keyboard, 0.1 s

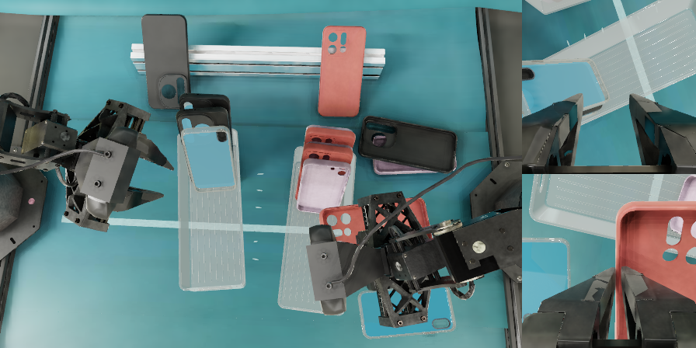R 127 630 68, -21 97 8, -14 -11 98, 2. L -147 586 165, 60 80 -4, -34 21 -92, 33. Camera 790, -2 96 28, 100 2 0

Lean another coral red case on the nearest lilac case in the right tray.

R> a10 r10 s6 i1 q2 j2 x2 L> d1 r3 s8 i2 e3
